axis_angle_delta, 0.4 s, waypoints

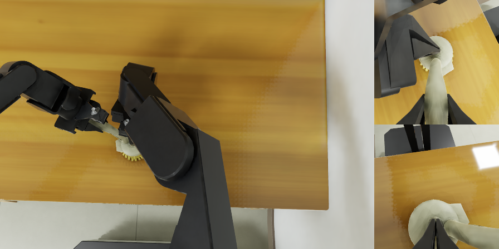R 451 -3 64, -67 14 -73, 18 98 3, 2. L 471 67 116, -19 -51 -84, -93 36 -1, 22. Camera 243 -145 1019, 25 1 -97, 3 -100 0

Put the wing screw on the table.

right position: -0.3 0.0 1.2; rotation: -0.52 -0.16 0.84 2.9; gripper: 0.0
left position: 0.0 0.0 0.0; rotation: 0.39 0.64 0.66 0.5; gripper: 0.0
